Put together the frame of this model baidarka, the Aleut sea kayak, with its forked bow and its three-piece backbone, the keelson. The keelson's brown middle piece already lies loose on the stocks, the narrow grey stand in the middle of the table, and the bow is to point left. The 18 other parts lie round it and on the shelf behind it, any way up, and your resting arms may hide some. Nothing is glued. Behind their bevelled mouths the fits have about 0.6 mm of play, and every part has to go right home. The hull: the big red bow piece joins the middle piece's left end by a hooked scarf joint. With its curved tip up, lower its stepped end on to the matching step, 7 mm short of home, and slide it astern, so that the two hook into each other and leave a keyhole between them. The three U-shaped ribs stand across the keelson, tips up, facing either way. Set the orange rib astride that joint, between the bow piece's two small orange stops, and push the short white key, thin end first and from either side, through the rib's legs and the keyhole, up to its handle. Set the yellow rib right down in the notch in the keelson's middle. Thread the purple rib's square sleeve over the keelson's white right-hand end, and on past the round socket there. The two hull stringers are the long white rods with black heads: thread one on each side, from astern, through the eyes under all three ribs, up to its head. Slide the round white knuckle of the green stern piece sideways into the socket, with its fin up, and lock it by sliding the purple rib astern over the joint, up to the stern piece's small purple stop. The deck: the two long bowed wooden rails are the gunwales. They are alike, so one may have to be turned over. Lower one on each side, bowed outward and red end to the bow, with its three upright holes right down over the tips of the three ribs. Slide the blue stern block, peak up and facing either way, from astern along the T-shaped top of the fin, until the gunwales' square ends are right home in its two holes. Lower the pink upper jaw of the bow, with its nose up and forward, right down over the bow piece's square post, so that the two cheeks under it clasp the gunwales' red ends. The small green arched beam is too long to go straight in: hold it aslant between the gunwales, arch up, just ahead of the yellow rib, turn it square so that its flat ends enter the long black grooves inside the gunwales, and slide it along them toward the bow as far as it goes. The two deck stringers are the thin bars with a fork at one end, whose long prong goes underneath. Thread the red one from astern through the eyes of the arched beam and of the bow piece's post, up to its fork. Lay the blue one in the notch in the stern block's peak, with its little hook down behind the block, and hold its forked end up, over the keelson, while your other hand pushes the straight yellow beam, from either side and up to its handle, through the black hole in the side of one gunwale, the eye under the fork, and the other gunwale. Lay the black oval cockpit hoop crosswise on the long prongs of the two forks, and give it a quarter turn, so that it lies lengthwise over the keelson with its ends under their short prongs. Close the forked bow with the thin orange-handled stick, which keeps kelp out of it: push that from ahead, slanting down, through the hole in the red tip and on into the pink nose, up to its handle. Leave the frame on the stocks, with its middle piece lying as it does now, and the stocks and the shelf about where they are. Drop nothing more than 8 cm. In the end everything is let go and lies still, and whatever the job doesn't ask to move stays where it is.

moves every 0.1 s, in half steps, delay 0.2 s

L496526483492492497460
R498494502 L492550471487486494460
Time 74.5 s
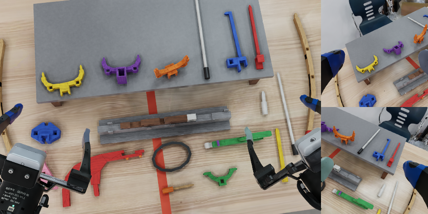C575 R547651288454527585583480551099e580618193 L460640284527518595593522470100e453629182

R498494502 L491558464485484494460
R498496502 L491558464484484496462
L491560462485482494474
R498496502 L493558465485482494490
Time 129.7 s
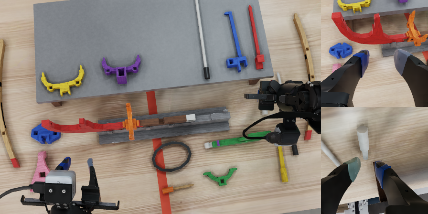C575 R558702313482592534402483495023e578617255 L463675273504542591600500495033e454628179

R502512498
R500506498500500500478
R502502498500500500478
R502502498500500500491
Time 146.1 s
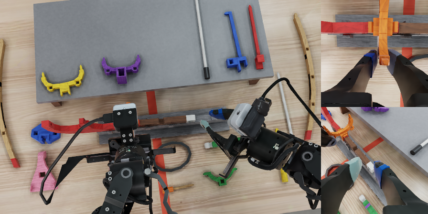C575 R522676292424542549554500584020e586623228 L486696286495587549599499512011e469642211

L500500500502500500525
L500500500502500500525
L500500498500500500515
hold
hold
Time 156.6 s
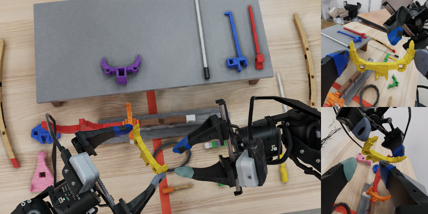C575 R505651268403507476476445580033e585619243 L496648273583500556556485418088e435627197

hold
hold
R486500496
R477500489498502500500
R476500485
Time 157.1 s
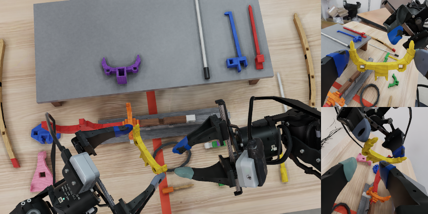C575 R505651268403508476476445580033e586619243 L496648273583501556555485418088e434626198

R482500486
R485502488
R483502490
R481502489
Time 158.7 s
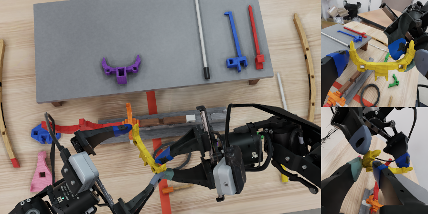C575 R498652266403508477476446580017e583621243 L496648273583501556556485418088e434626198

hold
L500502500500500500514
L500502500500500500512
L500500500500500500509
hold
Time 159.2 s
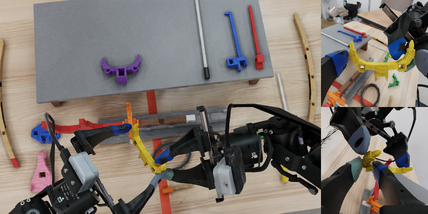C575 R498652266403507477477446581017e583621243 L496648273583501556555485418094e434626198

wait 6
L480500485
L458498470
L457524474494494513500
L472546484489490523500e474468495
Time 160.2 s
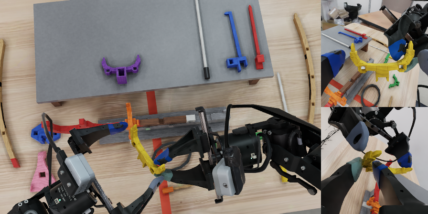C575 R497652265403507477477446581016e583621243 L494647272582499557556485418098e433625198

R529498508 L492560503486488526500e489492507
R558496516 L504570513486490526500
R551500515 L508544515494492515500
R528524532509514489490 L504548517491492519500
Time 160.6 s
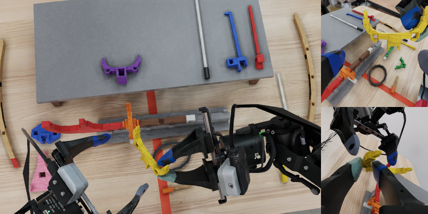C575 R501651265403506475476447581016e584620243 L488656270577516561563489423098e429620196

R514542544518524484490 L503564521488488527500
R509536536514520488490 L504544515494492517500
R498540528509518489490 L499542510494492515500
R487554539514522486490 L492554513491490523500
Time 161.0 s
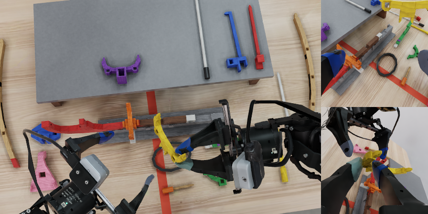C575 R506655271402514485480442579016e587618242 L490666274570530565569494428098e433625198

R488546531512518487490 L497546508492492517500
R488544531512520487490 L499520504497498506500
R485552540516524486490 L500506500
R486544528511518489490
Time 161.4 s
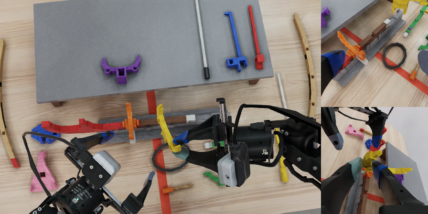C575 R505664277403524499484437576016e585621241 L489674276562540567573499432098e436628199

R488542527511518491490
R490544531511520489490
R487542524509518489490
R492528517507512493490
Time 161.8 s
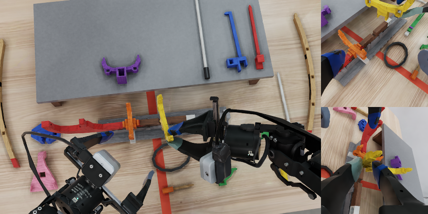C575 R503672284406531514488431571016e581624241 L488675276562541567573500432098e436628199

R494526511504508497490
R497528508503506496490
R497526506503506496490
R497522504502506498490
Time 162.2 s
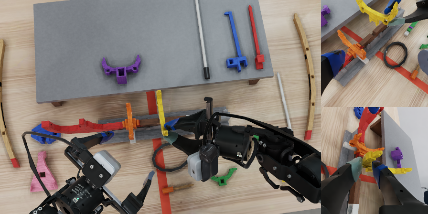C575 R502677287409534523490428569016e578627240 L488675276562541567573500432098e436628199

R498520502
R498520500500504498490
R500518502
R498518502500502498490
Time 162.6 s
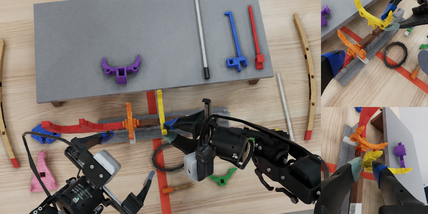C575 R502681288410535526491427568016e576629240 L489675276562541567573500432098e436628199

R498514500
R496504499
hold
hold
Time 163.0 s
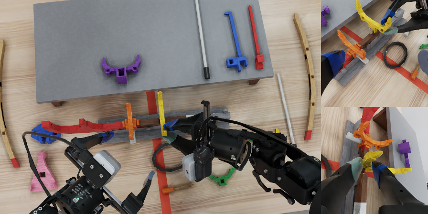C575 R502684288411536527491427568016e574629240 L489675276562541567573500432098e436628199

R498506500502500500490
R496512497504500501490
R499512496
R498512498
R500514502502500500490
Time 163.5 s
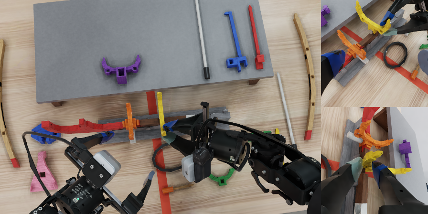C575 R501685288411535528491426566016e573630240 L489675276562541567573500432098e436628199

R498514502
R500508502
hold
R497498504
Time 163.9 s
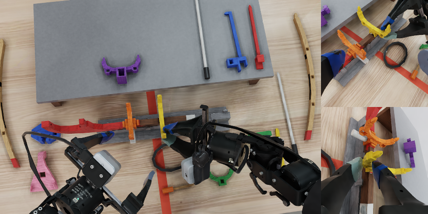C575 R502688288411535528491426566016e572631240 L489675276562541567573500432098e436628199

R497498504
hold
hold
hold
hold
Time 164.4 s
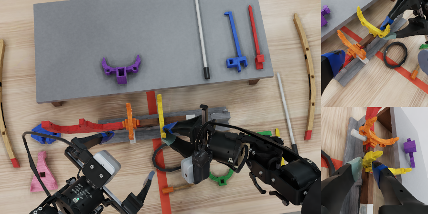C575 R501688288411535528491425566016e571631241 L489675276562541567573500432098e436628199

hold
R500506500
R500512500502500500490
R500510500
R500510500
R500514500502500500490
R500514498
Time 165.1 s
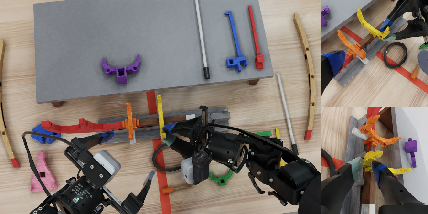C575 R501689288410534528491425565016e570632241 L489675276562541567573500432098e436628199

R503512496
R505514495497502496490
R505512495497502496490
R503506496
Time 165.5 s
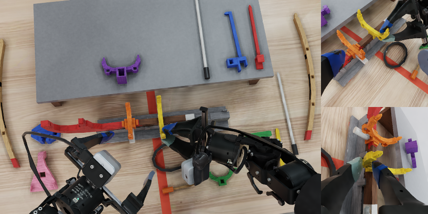C575 R501690288410533528492423564016e569632241 L489675276562541567573500432098e436628199

R504506499
R504506499
R504506499
R502504498
R502504498
R502504498
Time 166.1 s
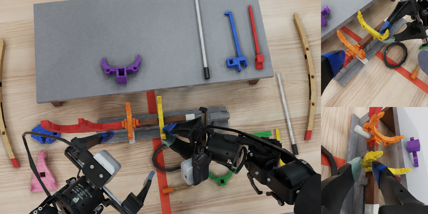C575 R501691288410534529492424564016e568632241 L489675276562541567573500432098e436628199

hold
R500502498500500498525
R500502498500500498525
R500500498500500500519
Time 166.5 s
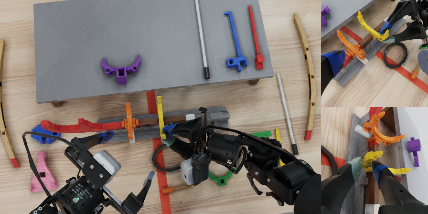C575 R501691288411534529492424565018e568632241 L489675276562541567573500432098e436628199

R498496500
hold
hold
hold
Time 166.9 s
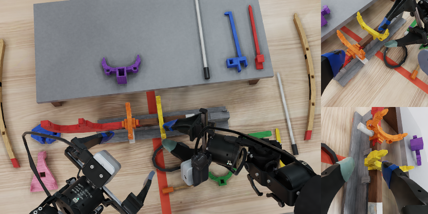C575 R502692288411535529491424565040e570632240 L489675276562541567573500432098e436628199

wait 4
R521480497 L495500522499486506500
R541460491 L490498543498472512500
R543460494486506502500 L491492555498468512500
R529464498473510507500 L488488561500466512500
R512466502469512508500 L488490563498466512500
R507468505467514508500 L490492561495466507500
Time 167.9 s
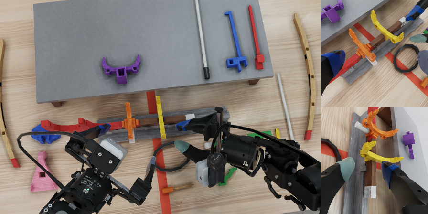C575 R508686286411536528493429570040e577628238 L487676283546548575584504446098e441631200

R503468506467514508500 L488492563493466505500
R501466508469514508500 L486496563491466505500
R499466508469514508500 L485496565490466503500
R499468508467514506500 L487496567488466500500
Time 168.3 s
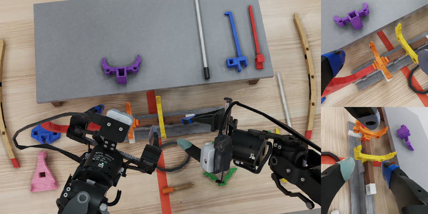C575 R510680287412538529505447585040e581626237 L485675294524554581594508467098e449637206

R499468510467514506500 L487496569486468498500
R499468510469514508500 L483496566486468496500
R499480506481508506500 L486496543492480499500
R499484504483506504500 L489498537492484497500
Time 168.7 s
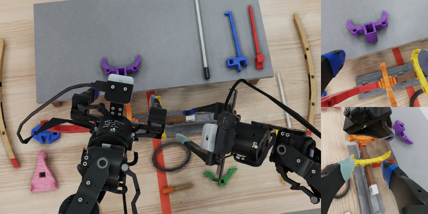C575 R510674289413540529517470594040e583624236 L483675307506562578599506488098e458640217

R501484504481506504500 L489502537488482496500
R499480506483506504500 L488496543491482495500
R499488504488506502500 L492496531494488497500
R499488504490504503500 L491504521494490497500
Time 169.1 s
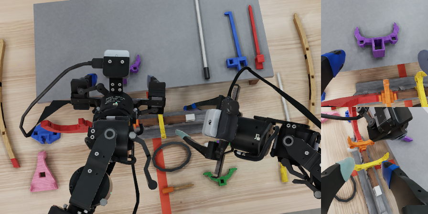C575 R510670290413541528523484596040e584623236 L482675314498567574600503500098e463640226

R502490502488504502500e509488509 L496508518494492497500e497490526
R501490504490504501500e508486513 L494508517496494497500e493490525
R499490504492502499500 L494506515498496500500
R497488506494504501500 L490508513496494499500
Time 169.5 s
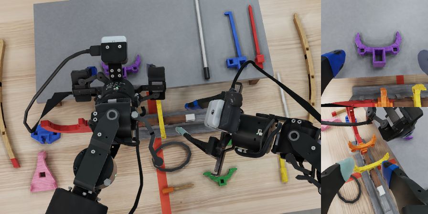C575 R510668290413542528527493596040e585623236 L481676319495570571600500506098e464638232

R497488506494504503500 L492508515496494499500
R499490504494502501500 L496504516
R501494504 L495502509
R499494504 L497500504
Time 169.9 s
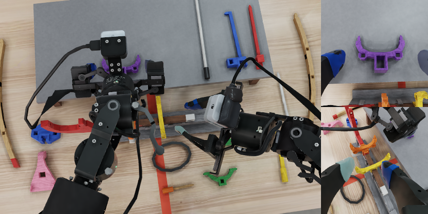C575 R509667290414543527530499595040e586622237 L480678321494572569600501508098e465637235

R499496506
R499496506
R499496504
hold
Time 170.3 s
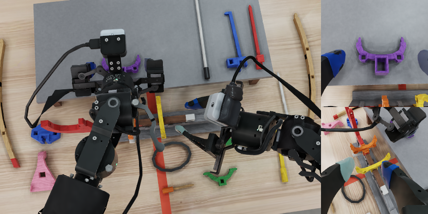C575 R509666290414543527530500595040e586621237 L480678321493572569600501509098e465637235

hold
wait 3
L499510506
L499520510
L499524510498500498500
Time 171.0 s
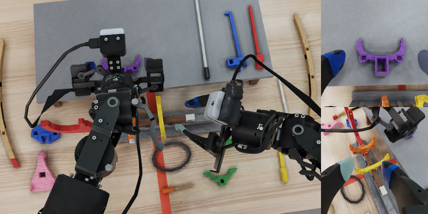C575 R509666291414543527530499595040e586621237 L480678322493572570600501509098e465637236

L501518506
L499512506
L501512506
L499514506
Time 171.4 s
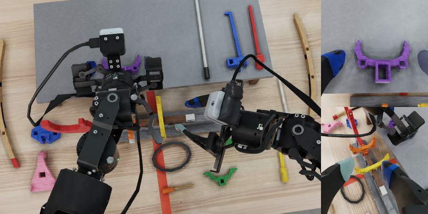C575 R509666291414543527530499595040e586621237 L479682324493572569600500510098e466636238

L499516504e492492513
L499516504e490492515
L496508503
L494504501499498504470
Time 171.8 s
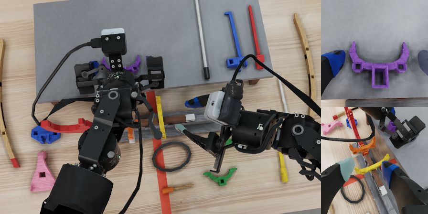C575 R509666291414543527530500595040e586621237 L481684325495572569600497510098e467635239

L496502499500498502470
L496502499500500502482
L498500500500500502489
L498500500500500502489
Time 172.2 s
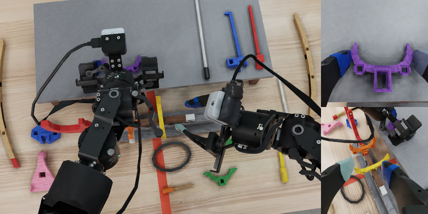C575 R509666291414543527530500595040e586621237 L480685325494572569599499510081e466634240

L498500500500500500489
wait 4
R490500485506502515495 L501472494
R480498467514502528495 L501442490
R486506466507502521500 L503450496
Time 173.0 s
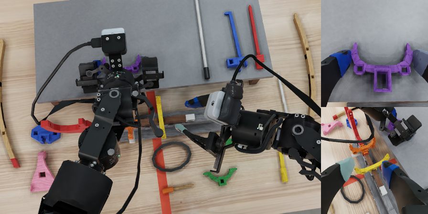C575 R509665291413541528530498595039e586622237 L480684325493572569599499510081e466634240

R485512462505500521500 L509464477500500484490
R479500463514502530500 L508470455492496469490
R476506452516502534500 L507464446493494461490
R477510447514502532500 L511466445495494461490
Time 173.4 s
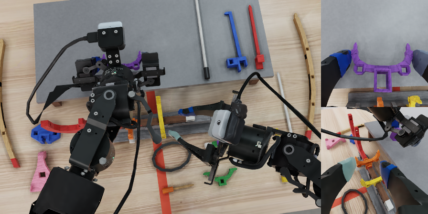C575 R505663286408521532532494595035e584624233 L481675322499573568599493510081e462636237

R476508450514502532500 L512474439495496461490
R474506450516502534500 L512478437495496461490
R474506450516502534500 L508478437495494463490
R476508450514502534500 L510478437493494463490
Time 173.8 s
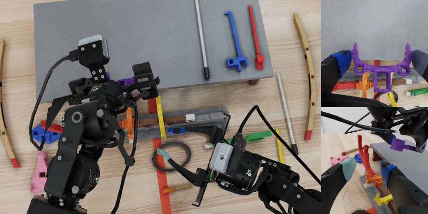C575 R500663278406493534535489593035e578630229 L484668311517574566593466514081e459639227

R469504462511502528500 L510478439493494461490e514510437
R461500473509500521500 L510480439493494461490e520508436
R474498484507500511500 L512480437493494461490
R491500495 L512478437493496463490
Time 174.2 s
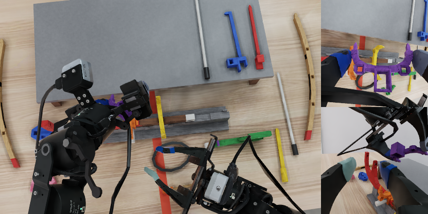C575 R495663270411470534539488591035e569635227 L486664299534570563580443520081e459640216

L510480441494496465490
L508482451496496471490
L507488459495496477490
L505492476498498486490
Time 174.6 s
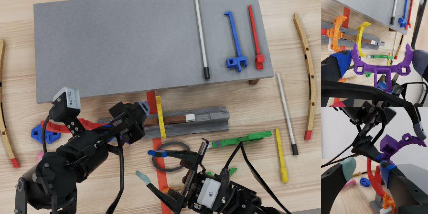C575 R492662269412466533539488591035e565637227 L488659288549562562562426525081e462640205

L503496480498498488490
L505494480498498488490
L505494478497500490490
L505494480499500490490e490494481
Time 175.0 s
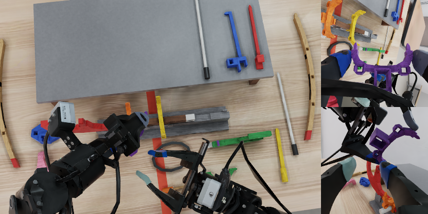C575 R492662269412466533539487591035e565637227 L489657283555557561553420527081e463640200

L502494482499498490490e490492481
L500498482497498494490
L502496484497500492490
L500498488499500494490
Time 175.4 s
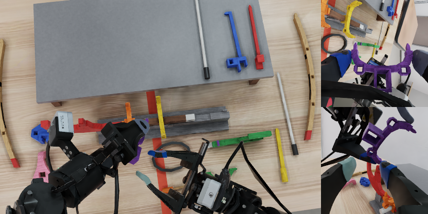C575 R492662269412466533539487591035e565637227 L491656280559553561547416528081e463639196

L499500492
L501500496
hold
hold
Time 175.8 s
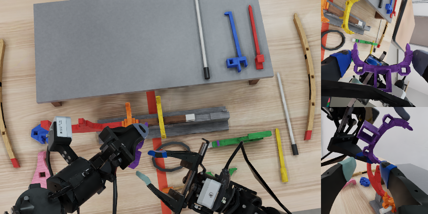C575 R492662269412466533539487591035e565637228 L490655278560552561544415529081e463638194

hold
R487496504
R479492509500500502500
R474490511
R478490511
R483492508
R483492508
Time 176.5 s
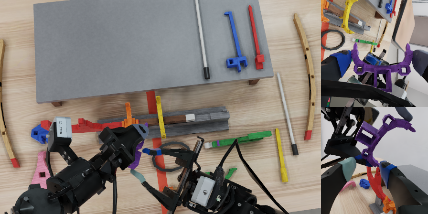C575 R489662270412466533539487591035e564637228 L490655278560552561544415529081e463638194

R483490508
R483490508
R483492508
R487494506500498502474
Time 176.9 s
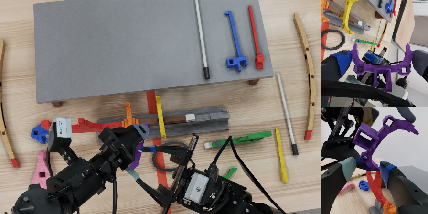C575 R487661271412466533539487591035e563637229 L490655278560552561544415529081e463638194

R492496503498498502474
R496498501498500500485
R498498502498500500491
R497500504498502500491
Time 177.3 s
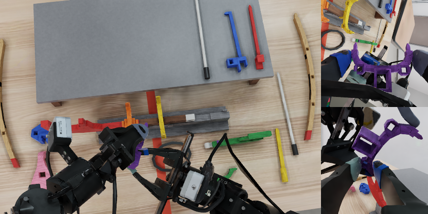C575 R485660271412465532538487591018e562638229 L490655278560552561544415529081e463638194

R497500504498502502491
hold
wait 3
L502500498500500498514
L502500498500500498514
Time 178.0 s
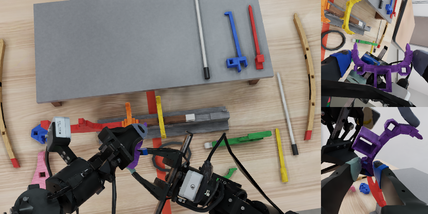C575 R485660272412466532539487591018e561638229 L490655278560552561544415529081e463638194

L500500498500500500510
R501502496
hold
hold
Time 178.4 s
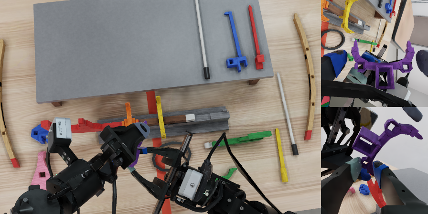C575 R485659272413465534540489591018e561638229 L490655278560551561544415529093e463638194

hold
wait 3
L482486482
L464470465
L469478474
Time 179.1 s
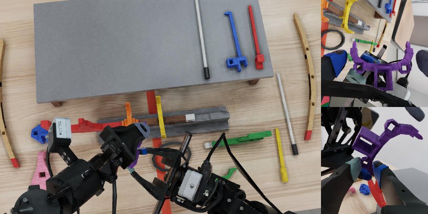C575 R484659272412465533539488591018e561638229 L490655277560551561544415529093e463638193

L484488484511508508500
L496492485521518509500e506496489
R528510489 L498496486526522514500e508496487
R553520481 L506498487526520514500
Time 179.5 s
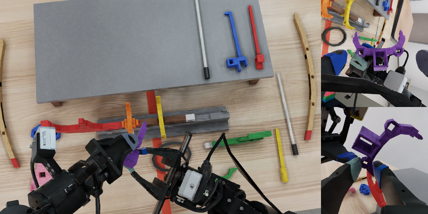C575 R484659272412465533539488591018e562638229 L486651273562549561547414521093e461636189

R551524480513494492490 L512502487526522514460
R532518488524490485490 L514504488526522514460
R520506501532490484490 L513504490526522514460
R516502504534490486490 L515504490527524512465
